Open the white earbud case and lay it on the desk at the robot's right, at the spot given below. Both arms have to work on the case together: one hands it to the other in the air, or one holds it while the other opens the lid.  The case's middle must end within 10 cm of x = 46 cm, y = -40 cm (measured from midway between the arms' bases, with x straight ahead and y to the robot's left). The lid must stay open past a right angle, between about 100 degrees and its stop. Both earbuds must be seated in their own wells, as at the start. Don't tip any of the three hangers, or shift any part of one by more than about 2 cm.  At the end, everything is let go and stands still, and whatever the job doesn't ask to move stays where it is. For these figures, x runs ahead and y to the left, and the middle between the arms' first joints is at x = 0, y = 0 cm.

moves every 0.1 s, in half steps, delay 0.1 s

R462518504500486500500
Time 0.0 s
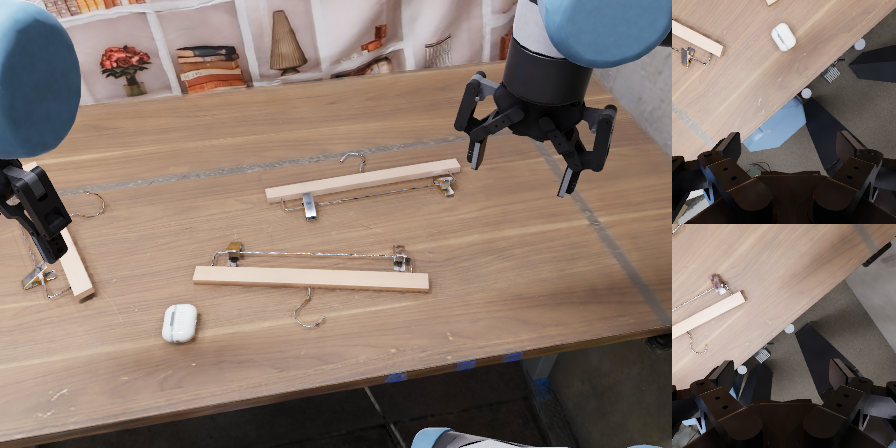C545 R549607370500600500588500452085 L428605346501600500587499450085

R425534506500472500500
R386554507500450500500
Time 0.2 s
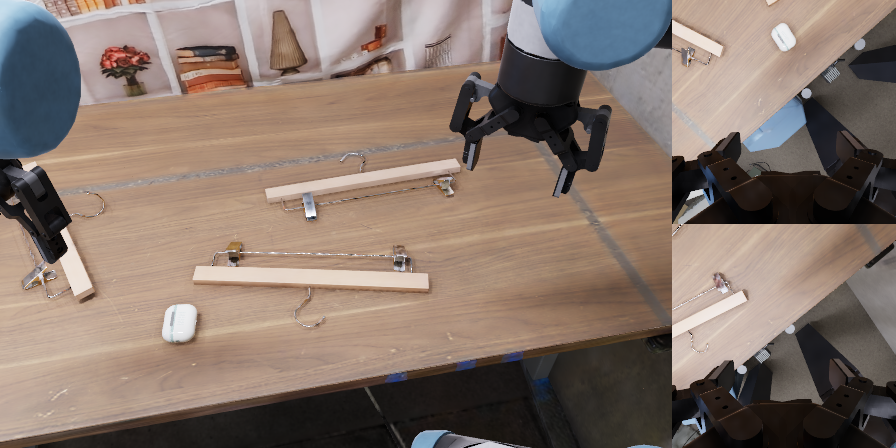C545 R546608371500600500590500457085 L428605346501600500587499450085

R375560507500438500500
R372566506498426500500
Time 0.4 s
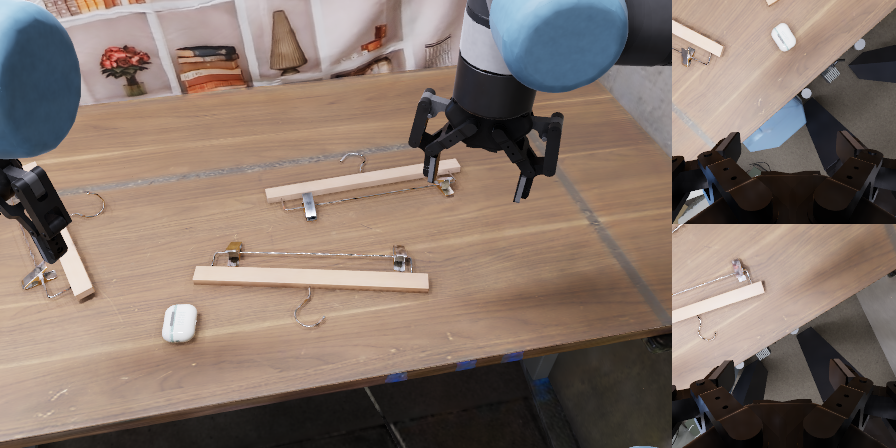C545 R535613372500600501596500471085 L428605346501600500587499450085

R378564505498424500500
R386564505498422500500
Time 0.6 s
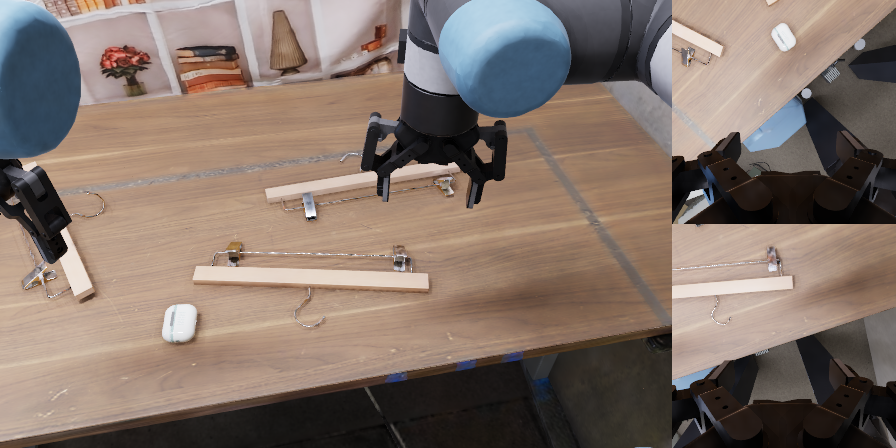C545 R521620373500600501600500501085 L428605346501600500587499450085

R392562504498424500500
R397560503498424500500
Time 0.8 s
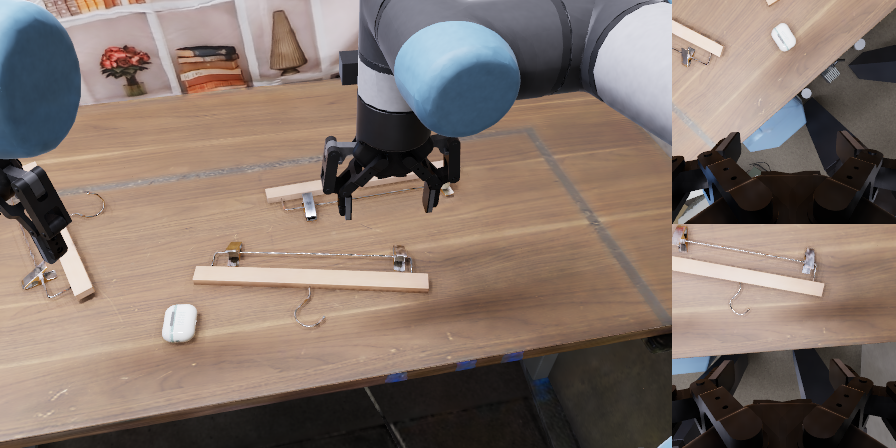C545 R513623374500600501598500519085 L428605346501600500587499450085

R399560502498422500500
R399558504498422500500
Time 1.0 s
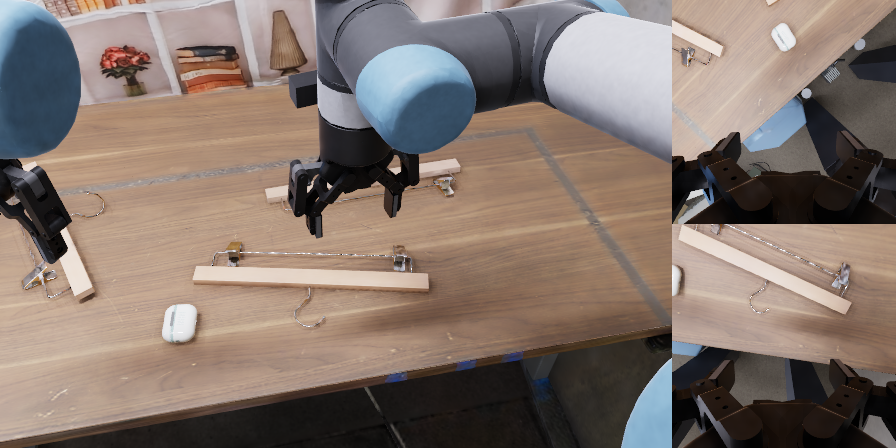C545 R501630374500600500588500548085 L428605346501600500587499450085

R399560504498422500500
R398560506500422500500
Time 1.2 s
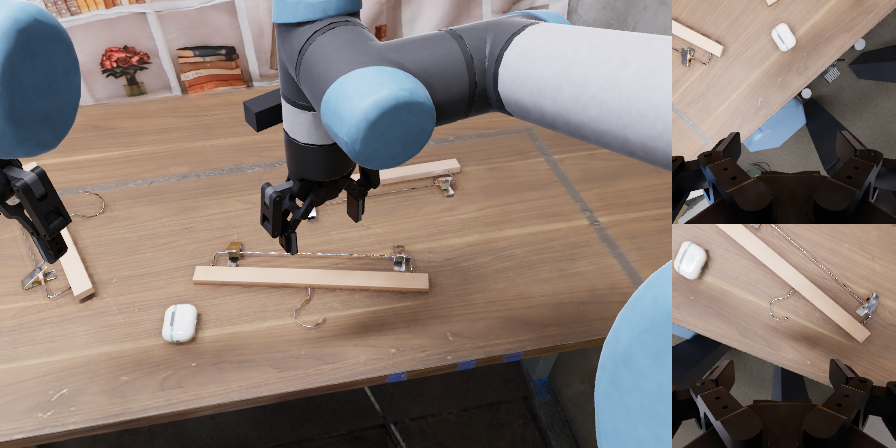C545 R494634375500600500578500563085 L428605346501600500587499450085

R399564504500422500500
R396570505500422500500
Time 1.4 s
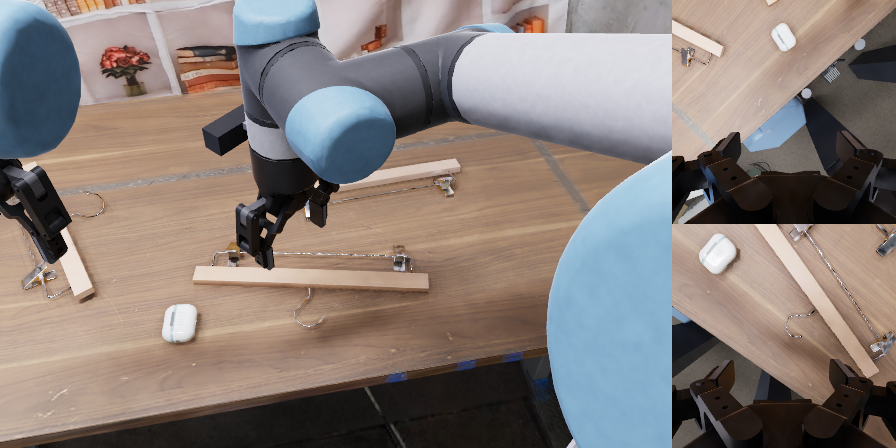C545 R483641376500600501555500584085 L428605346501600500587499450085

R392574506498422500500
R390584506498426500500
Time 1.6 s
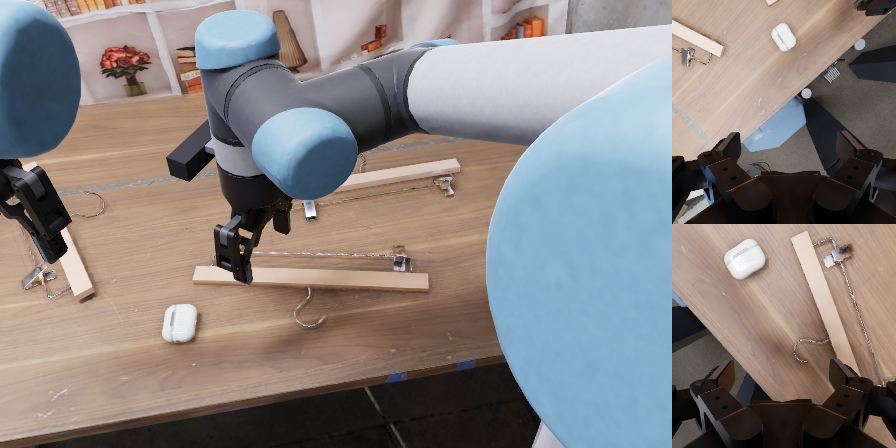C545 R476645376500600500538500592085 L428605346501600500587499450085

R388590505498430500500
R411586502500446500500
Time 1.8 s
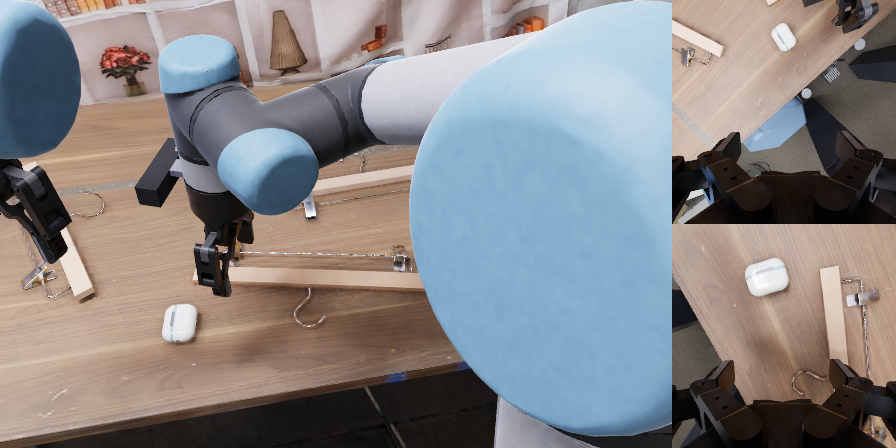C545 R463655377500600500511500599085 L428605346501600500587499450085

R430574503500460500500
R461550499500478500500
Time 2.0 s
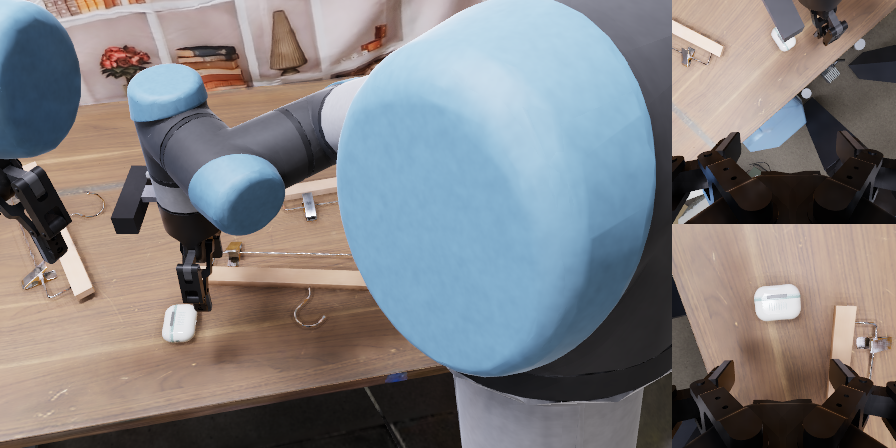C545 R457660378500600500499500600085 L428605346501600500587499450085

R476534499498486498500
R494516499
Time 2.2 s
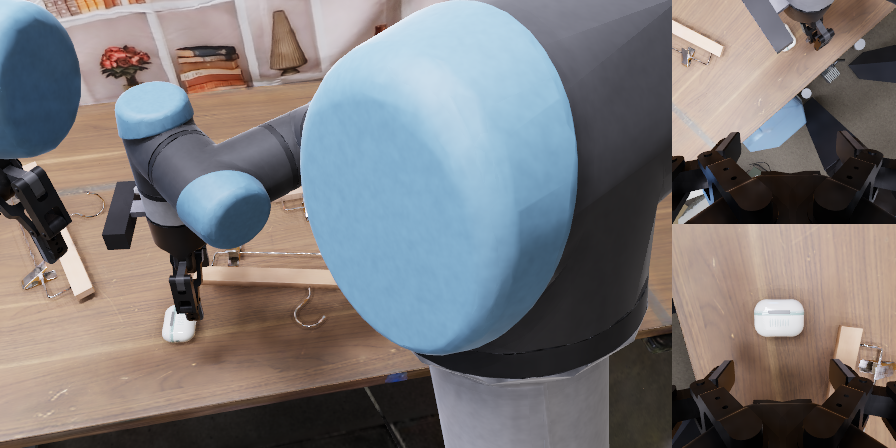C545 R453665378500600500492500600085 L428605346501600500587499450085

R498508498
R501504496
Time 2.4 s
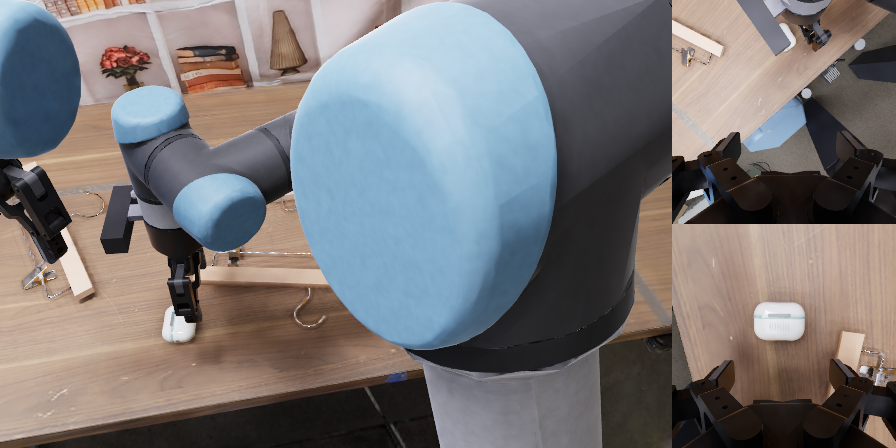C545 R453666378500600500491500600085 L428605346501600500587499450085

R501504496
R500504498
R500502498
R500502498
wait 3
R475520494500504500500
R447538490500508500500
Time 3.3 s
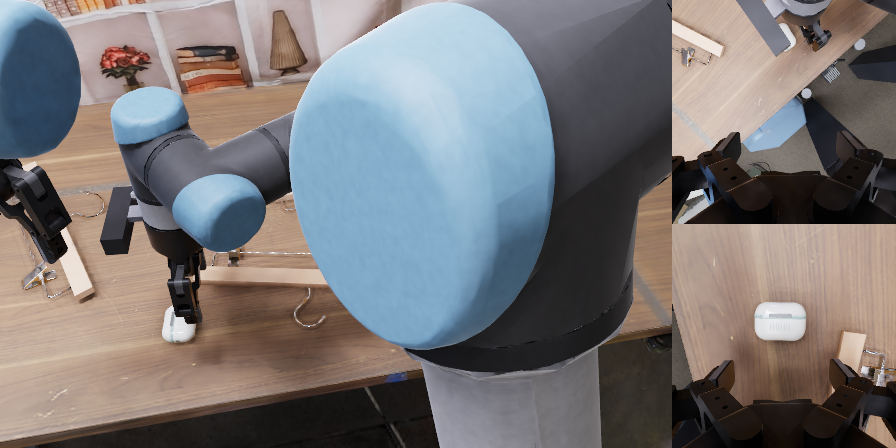C545 R453666378500600500491500600085 L428605346501600500587499450085

R451560491500508500495
R474564496500504500495
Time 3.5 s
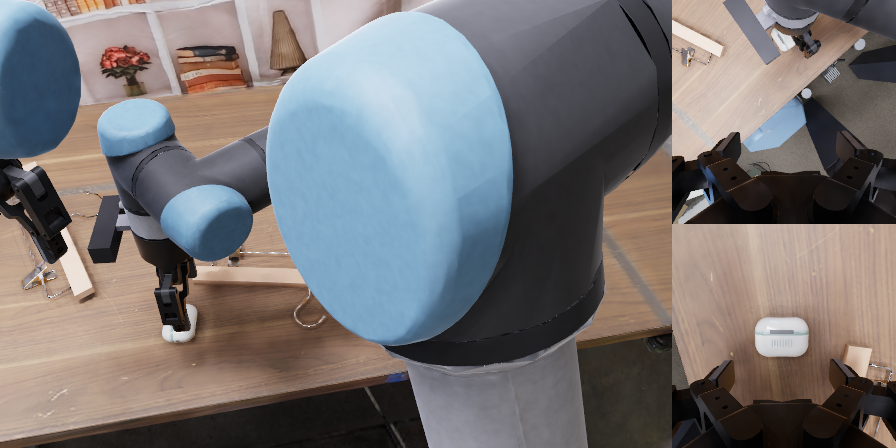C545 R448670377501600500493500600085 L428605346501600500587499450085

R494554501500500500492
R498540500
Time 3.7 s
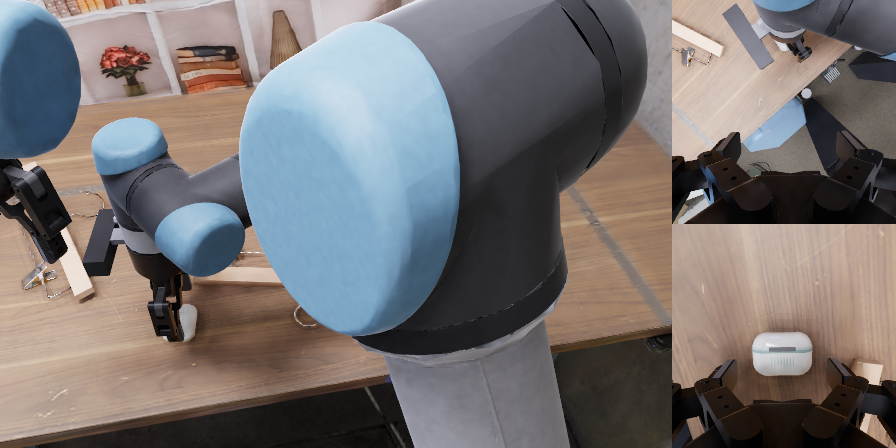C545 R446676376501600500494500600080 L428605346501600500587499450085

R500524498500500500494
R500518498
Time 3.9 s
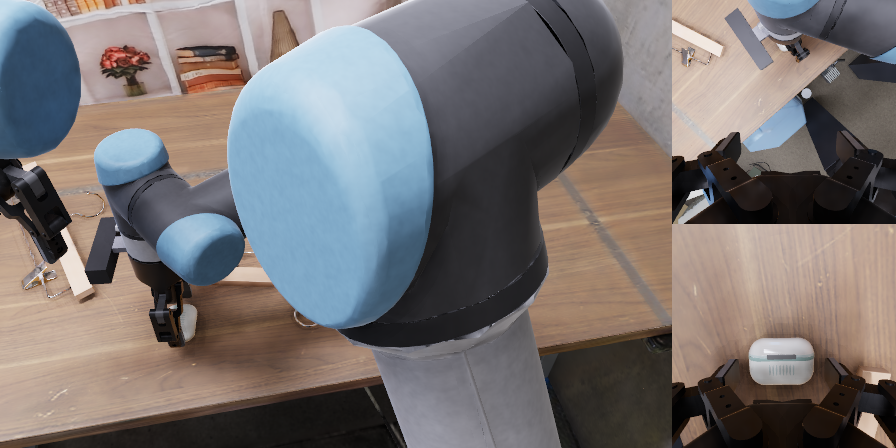C545 R446679376500600500494500600077 L428605346501600500587499450085

R500510500
R502506500
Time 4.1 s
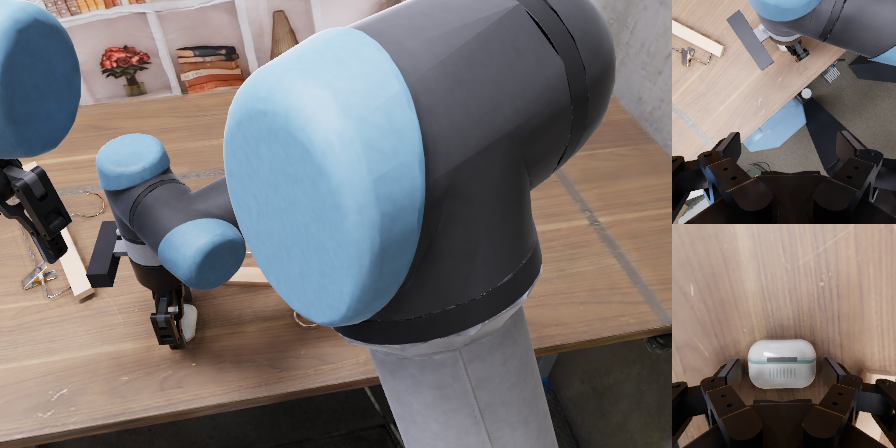C545 R446680376500600500494500600074 L428605346501600500587499450085

hold
hold
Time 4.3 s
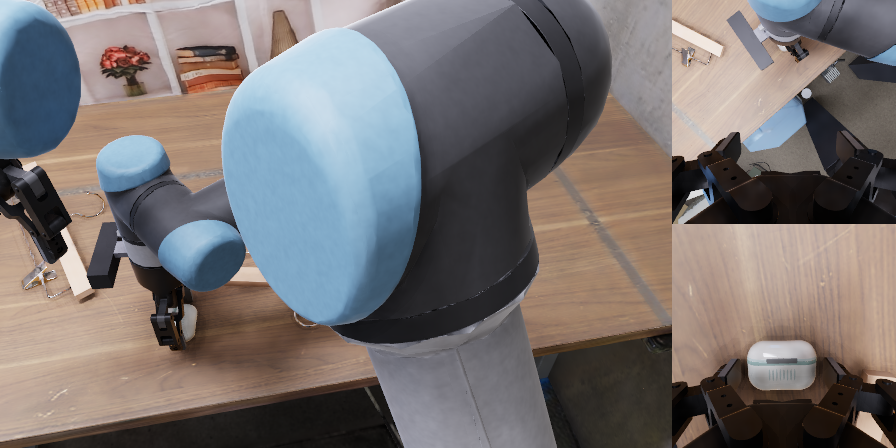C545 R445681376500600500494500600074 L428605346501600500587499450085

R502500498500500500460
R502500498500500500460
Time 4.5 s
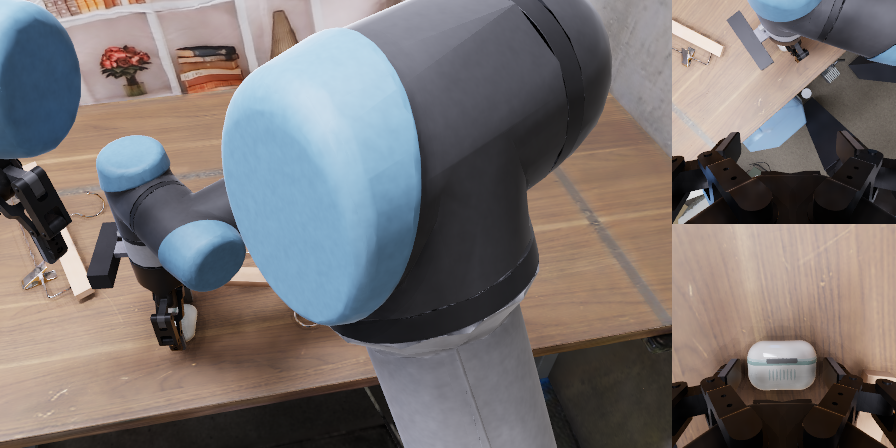C545 R446681376500600500494500600073 L428605346501600500587499450085

R500498500500500500460
R500498502500500500460
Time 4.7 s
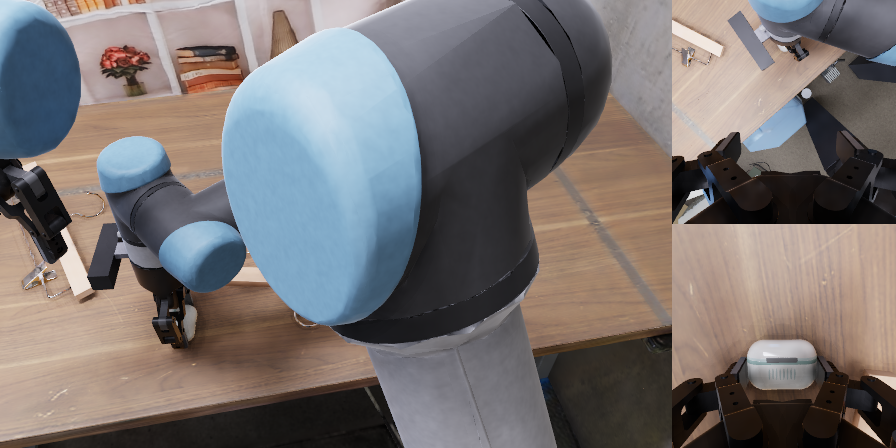C545 R446681376501600500494500600058 L428605346501600500587499450085

R500496502500500500460
R500496502500500500460
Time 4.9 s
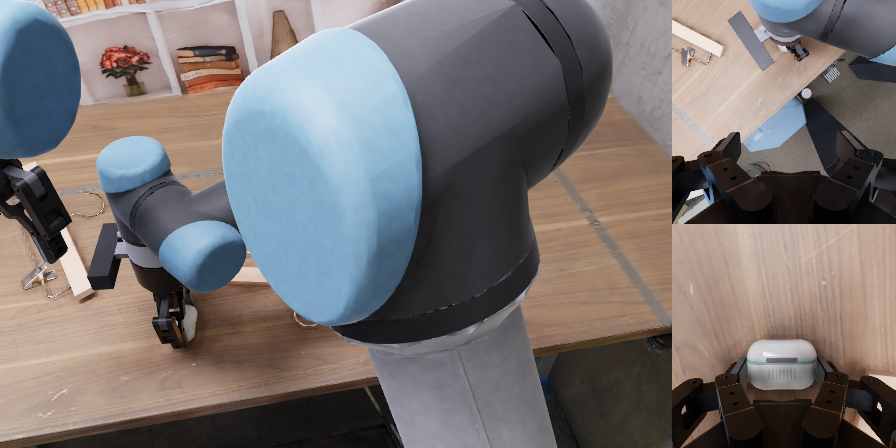C545 R446681376501600500494501600058 L428605346501600500587499450085

R500496500
R500496502
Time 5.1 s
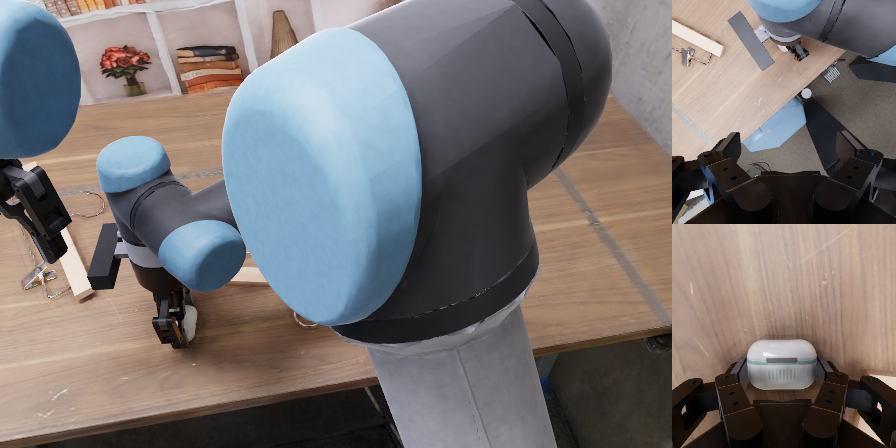C545 R446680376501600499494501600058 L428605346501600500587499450085

R500496502
R500496502
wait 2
R503468503
R507438506
R536408522500500508490
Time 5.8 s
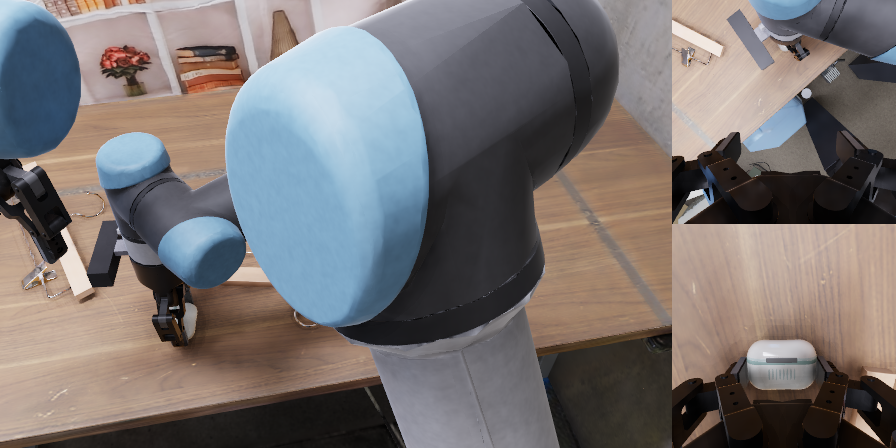C545 R446676376501600499494501600058 L428605346501600500587499450085

R565402539501500515490
R595416559500500529490 L525512532505508497488
